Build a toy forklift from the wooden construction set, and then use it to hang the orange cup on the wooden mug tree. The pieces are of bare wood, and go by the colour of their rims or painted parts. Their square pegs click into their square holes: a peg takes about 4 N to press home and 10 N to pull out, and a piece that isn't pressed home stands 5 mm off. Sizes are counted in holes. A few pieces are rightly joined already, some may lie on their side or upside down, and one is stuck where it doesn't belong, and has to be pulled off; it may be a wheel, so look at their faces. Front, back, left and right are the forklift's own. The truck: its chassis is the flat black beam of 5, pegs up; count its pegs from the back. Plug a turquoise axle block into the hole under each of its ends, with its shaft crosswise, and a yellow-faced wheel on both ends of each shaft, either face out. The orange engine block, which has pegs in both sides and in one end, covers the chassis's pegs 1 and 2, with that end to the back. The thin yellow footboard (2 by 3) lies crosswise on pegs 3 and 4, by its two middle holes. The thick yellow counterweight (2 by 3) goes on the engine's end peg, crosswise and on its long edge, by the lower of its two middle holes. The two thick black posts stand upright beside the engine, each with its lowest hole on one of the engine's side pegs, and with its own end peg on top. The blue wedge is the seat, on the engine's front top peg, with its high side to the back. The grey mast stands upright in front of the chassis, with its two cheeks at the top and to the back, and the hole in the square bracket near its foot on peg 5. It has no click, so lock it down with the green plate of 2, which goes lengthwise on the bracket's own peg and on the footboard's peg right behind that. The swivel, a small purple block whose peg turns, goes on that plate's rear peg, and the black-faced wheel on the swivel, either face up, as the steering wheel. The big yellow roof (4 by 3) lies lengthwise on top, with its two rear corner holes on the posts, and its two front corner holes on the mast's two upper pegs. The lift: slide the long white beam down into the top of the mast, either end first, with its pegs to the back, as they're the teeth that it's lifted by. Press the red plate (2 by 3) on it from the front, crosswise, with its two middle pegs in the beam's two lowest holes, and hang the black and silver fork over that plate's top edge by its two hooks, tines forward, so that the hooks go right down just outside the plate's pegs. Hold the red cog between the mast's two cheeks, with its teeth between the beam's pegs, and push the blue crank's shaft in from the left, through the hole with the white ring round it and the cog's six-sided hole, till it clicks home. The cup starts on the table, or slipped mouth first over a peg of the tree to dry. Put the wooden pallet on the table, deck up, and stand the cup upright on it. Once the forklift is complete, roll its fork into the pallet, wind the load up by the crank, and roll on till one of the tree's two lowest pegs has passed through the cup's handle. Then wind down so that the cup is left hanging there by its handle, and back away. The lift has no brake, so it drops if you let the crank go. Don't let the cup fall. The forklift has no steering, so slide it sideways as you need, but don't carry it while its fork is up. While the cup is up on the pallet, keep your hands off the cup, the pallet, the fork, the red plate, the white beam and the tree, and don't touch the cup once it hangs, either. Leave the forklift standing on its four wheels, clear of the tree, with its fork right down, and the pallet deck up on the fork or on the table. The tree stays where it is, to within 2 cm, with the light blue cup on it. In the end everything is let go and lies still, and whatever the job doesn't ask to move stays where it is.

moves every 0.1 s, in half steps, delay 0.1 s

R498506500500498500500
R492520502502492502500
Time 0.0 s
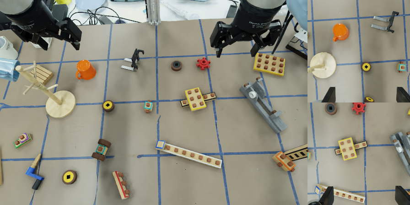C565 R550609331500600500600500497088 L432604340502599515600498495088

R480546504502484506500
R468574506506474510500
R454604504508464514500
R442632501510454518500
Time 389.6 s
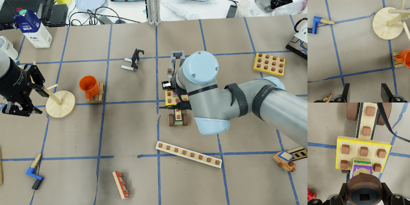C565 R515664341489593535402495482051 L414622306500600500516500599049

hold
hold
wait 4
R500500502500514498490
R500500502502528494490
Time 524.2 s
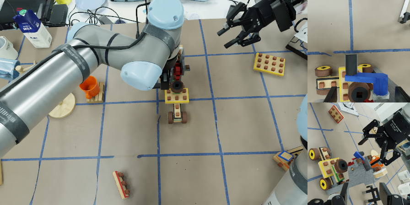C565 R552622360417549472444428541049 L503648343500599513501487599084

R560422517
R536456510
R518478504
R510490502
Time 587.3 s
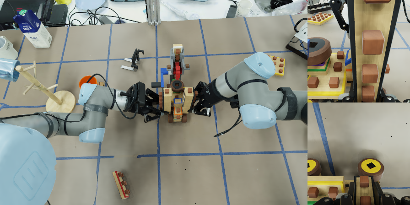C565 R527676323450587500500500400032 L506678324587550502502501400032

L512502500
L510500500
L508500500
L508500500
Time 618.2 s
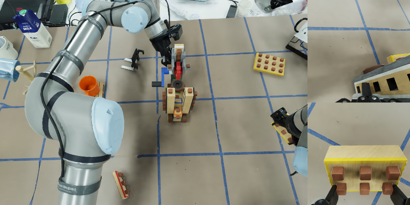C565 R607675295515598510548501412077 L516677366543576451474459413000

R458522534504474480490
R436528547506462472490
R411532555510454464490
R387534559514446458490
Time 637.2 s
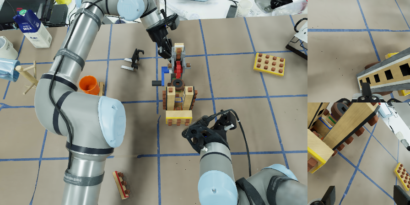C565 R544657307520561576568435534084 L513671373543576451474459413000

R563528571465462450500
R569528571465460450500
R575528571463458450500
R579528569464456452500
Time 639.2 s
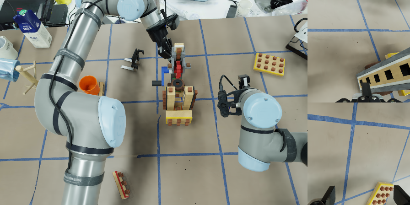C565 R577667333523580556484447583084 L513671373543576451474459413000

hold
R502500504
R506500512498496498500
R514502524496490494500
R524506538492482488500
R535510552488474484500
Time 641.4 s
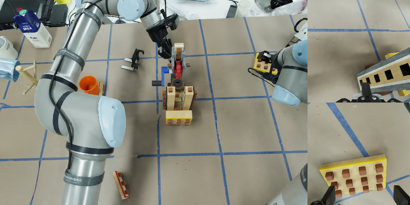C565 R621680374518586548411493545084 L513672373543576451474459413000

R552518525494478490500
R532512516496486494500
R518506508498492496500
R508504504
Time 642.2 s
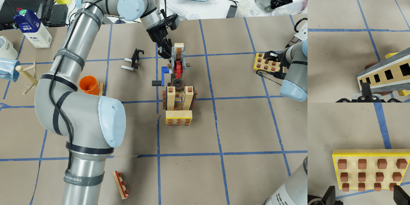C565 R629683378517587547406500534084 L513672373543576451474459413000

hold
R500506502
R504512506
R506518508
R506522512
R508522512
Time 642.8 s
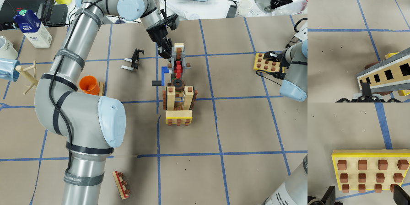C565 R629684379517587547406500534084 L513672373543576451474459413000

R506520510
R506518510
R504516508
R504514508
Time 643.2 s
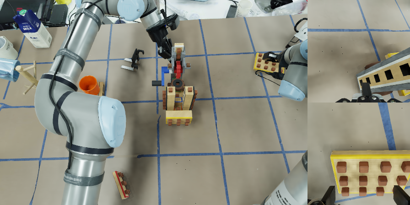C565 R630687380517587547406500534084 L513672373543576451474459413000

R504514508
R504514508
R504512508
R502512508
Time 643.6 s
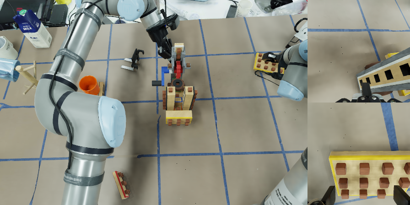C565 R631688381517587547406500534084 L513672373543576451474459413000

R502510506
R502508506
R502508506
R502508504
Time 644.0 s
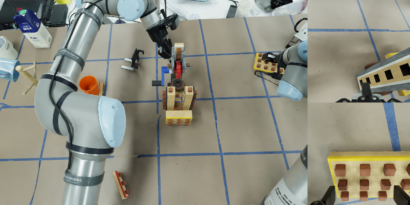C565 R631690382517587547406500534084 L513672373543576451474459413000

R502508504
R502508504
R502506504
R502506504
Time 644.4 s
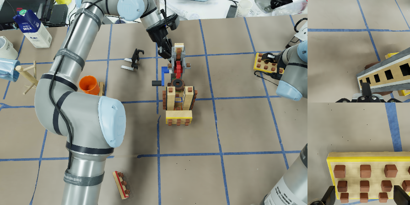C565 R631691382517587547406500534084 L513672373543576451474459413000

R500506504
R500506504
R500506504
R500506504
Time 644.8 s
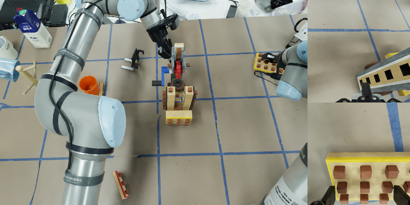C565 R631691383517587547406500534084 L513672373543576451474459413000

R500504504
R500504504
hold
hold
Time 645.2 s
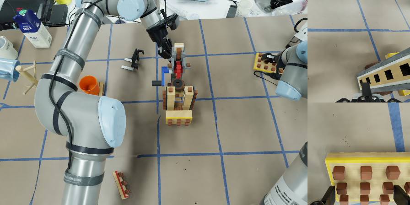C565 R631692383517587547406500534084 L513672373543576451474459413000

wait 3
R500500500502500500460
R500500500502500500460
R500500498500500500460
hold
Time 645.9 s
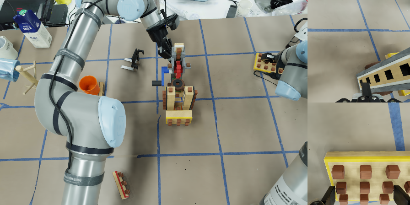C565 R631692384517586548406500534081 L513672373543576451474459413000

R500500498500500500460
R500500498500500500460
R500500498500500500460
hold
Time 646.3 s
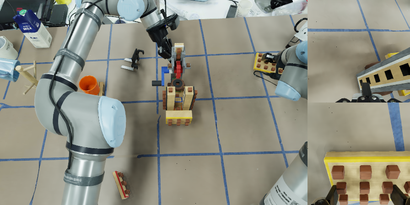C565 R631692383517586548406500534077 L513672373543576451474459413000

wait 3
R500466498
R502430496498500500490
R502432498
R502440500
R502460500
R502476500
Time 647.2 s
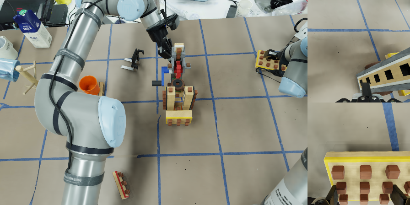C565 R631686383517587547406500534077 L513672373543576451474459413000

R502486500
R502490502
R502496502
hold
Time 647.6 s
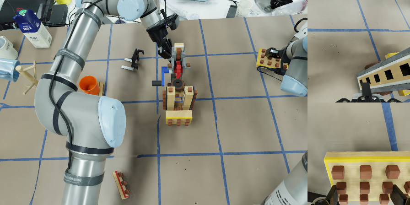C565 R631683383517587547406500534077 L513672373543576451474459413000

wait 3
R500504500
R500504500
R500504498
R500504498
hold
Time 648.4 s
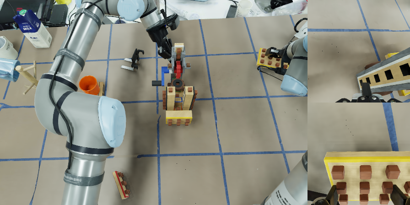C565 R632683383517586547406500534077 L513672373543576451474459413000

hold
R492496502498496500490
R470480508498488500490
R436458517494472500490
R394426525494454498490
R352392528492436498490
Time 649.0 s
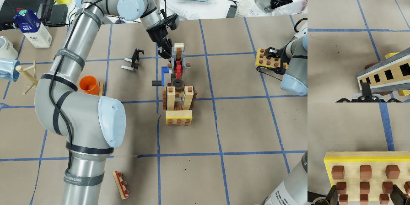C565 R629682384515587547405500530077 L513672373543576451474459413000

R310364524492418496490
R274336514492404496490
R316364508496422496490
R294348490498414496490
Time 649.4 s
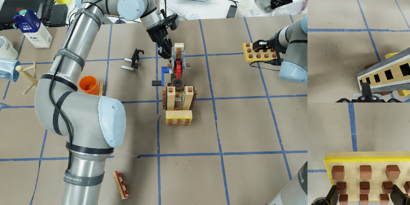C565 R608668387501589546400502499077 L513672373543576451474459413000

R276330470500406498490
R318360472500424498490
R291338450502414500490
R275322426504408500490
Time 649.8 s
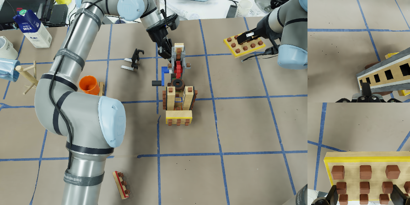C565 R584651385486589543407503464077 L513672373543576451474459413000

R319354436504426500490
R303338412508418502490
R299330392510414502490
R341362410508432502490
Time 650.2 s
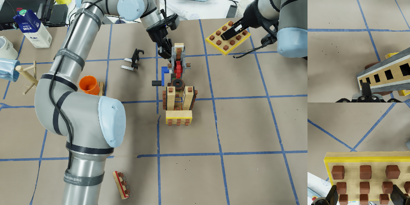C565 R560632377472589537424503435077 L513672373543576451474459413000

R337354394510430504490
R345358386510432504490
R351360380512432506490
R367372385512440506490
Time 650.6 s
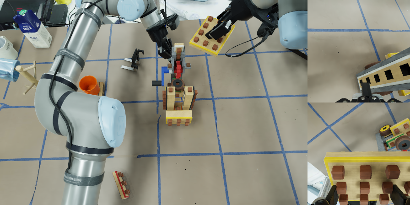C565 R540615365461587530447505415077 L513672373543576451474459413000

R399400407510454506490
R433432435506470504490
R460458460504482502490
R480476478502490500490
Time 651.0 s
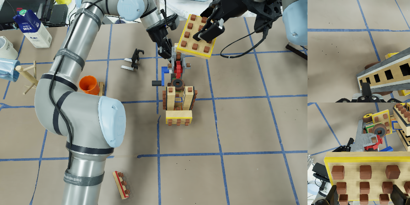C565 R527603353453585524466507406077 L513672373543576451474459413000

R488484488
R494490494
R496492496
R498494498
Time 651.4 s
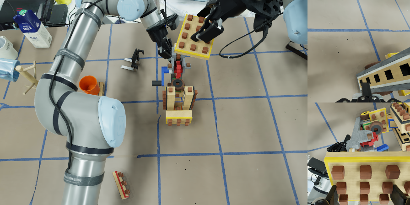C565 R525601351453585523469508405077 L513672373543576451474459413000

R500496498
hold
hold
hold
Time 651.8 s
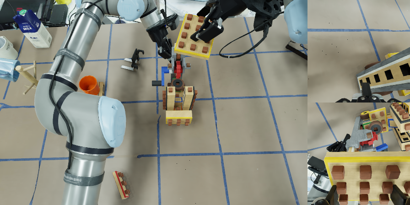C565 R525601351453585523469508405077 L513672373543576451474459413000

hold
R456562488494484500490
R375674449486450498490
R377672449486452498490
R355704425482442498490
R393652439486456498490
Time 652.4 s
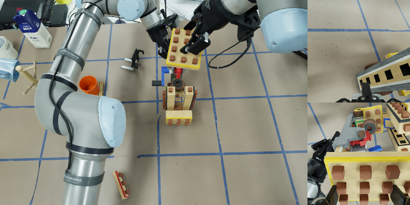C565 R515614347451586514482505402077 L513672373543576451474459413000

R428604455490470498490
R458562472494482500490
R478532486496492500490
R490518494
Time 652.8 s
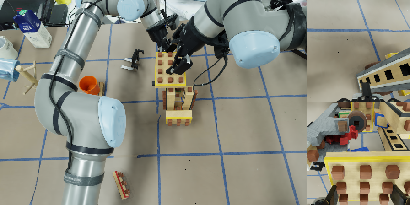C565 R505628341450587502496501400077 L513672373543576451474459413000

R494510498
R498506500
hold
hold
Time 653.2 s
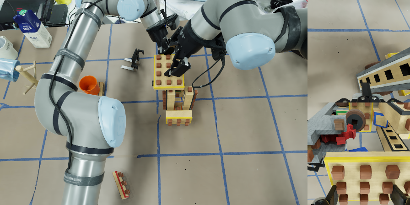C565 R504630341450587501498500400077 L513672373543576451474459413000

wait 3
R508500500
R516502500
R522502500
R524502500
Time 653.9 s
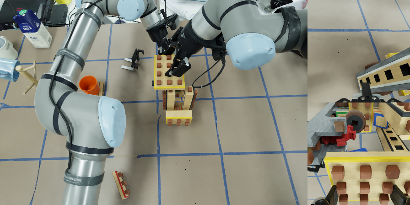C565 R505630341450587501497499400077 L513672373543576451474459413000

R524502500
R522502500
R520502500
R518502498
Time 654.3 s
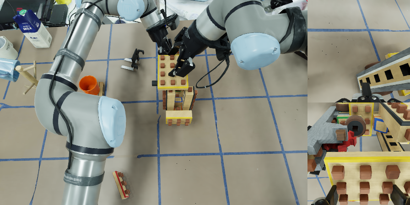C565 R507631341450587501497500400077 L513672373543576451474459413000

R518502498
R516502498
R514502498
R512500498
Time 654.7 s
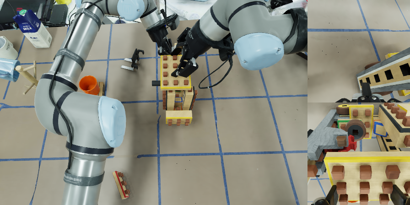C565 R510631341450587501497500400077 L513672373543576451474459413000

R512500500
R510500500
R510500500
R508500498
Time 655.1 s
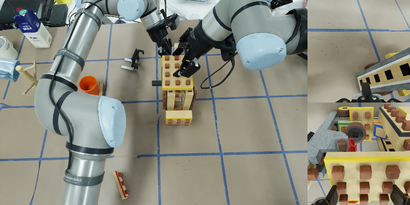C565 R511631341450587501497500400077 L513672373543576451474459413000

R508500498
R508500498
R508500498
R508500498
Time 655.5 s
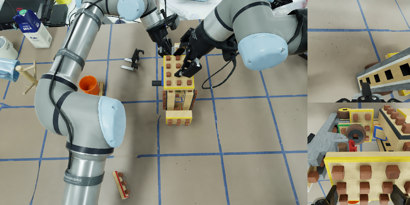C565 R512632341450587501497500400077 L513672373543576451474459413000

R508500500
R508500500
R508500500
R506498498
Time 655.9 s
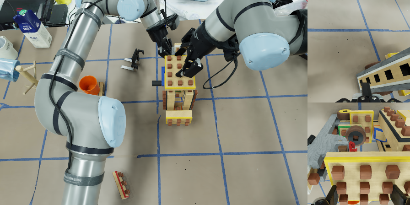C565 R513632341450587501497500400077 L513672373543576451474459413000

R504498498
R504498498
hold
hold
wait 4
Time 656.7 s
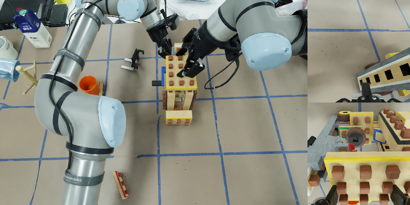C565 R514632341450587501497500400077 L513672373543576451474459413000

hold
R498506500
R498510500
R498516502
R498518502
R498518502
R498516502
R498514500
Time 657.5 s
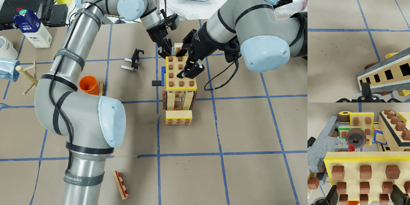C565 R514633341450587501497500400077 L513672373543576451474459413000

R498512500
R498510500
R498510500
R498510500
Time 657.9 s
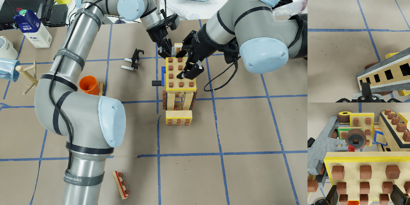C565 R514634341450587501497500400077 L513672373543576451474459413000

R498510500
R498510500
R498512500
R500512500
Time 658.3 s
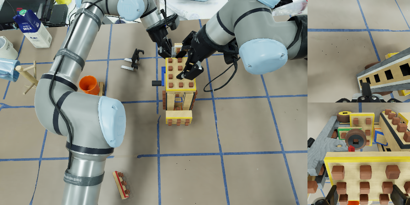C565 R514635341450587501497500400077 L513672373543576451474459413000

R500514500
R500516500
R500516500
R500516500
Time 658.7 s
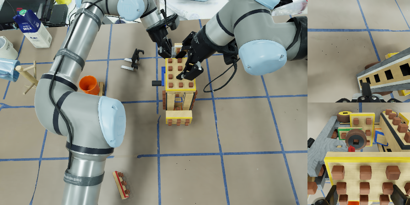C565 R514635341450587502497500400078 L513672373543576451474459413000

R500514500
R500516500
R500518500
R500500500500500500490
